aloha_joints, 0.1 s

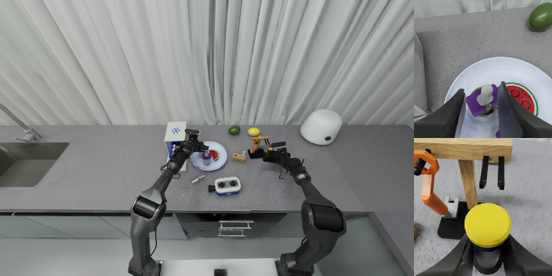R joints -10 99 -70 60 20 -68, 489 -312 93, 80 14 -59, 17 -99 0, 22. L joints -22 113 -107 6 37 -10, 526 82 148, 73 -22 -65, -30 -96 -1, 30. Camera -64 31 822, 69 0 -73, -2 -100 -2
[-0.391, 1.969, -1.874, 0.098, 0.640, -0.179, 0.30, -0.177, 1.732, -1.217, 1.045, 0.348, -1.182, 0.22]

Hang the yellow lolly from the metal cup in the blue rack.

[-0.400, 1.999, -1.867, 0.117, 0.606, -0.204, 0.30, -0.177, 1.732, -1.217, 1.045, 0.348, -1.182, 0.00]
